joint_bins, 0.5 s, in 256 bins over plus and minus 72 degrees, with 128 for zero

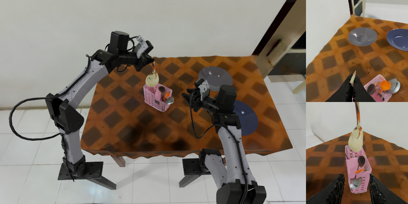R joints -8 45 39 -17 -49 -18, 271 -217 276, 70 67 -26, 69 -72 0, 34. L joints -33 113 119 -35 30 20, 420 -60 347, 36 -83 -43, -93 -37 -7, 4. Camera -167 -47 870, 55 -2 -83, -3 -100 0

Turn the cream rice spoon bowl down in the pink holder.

128 128 128 128 128 128 93 126 119 100 148 120 124 0
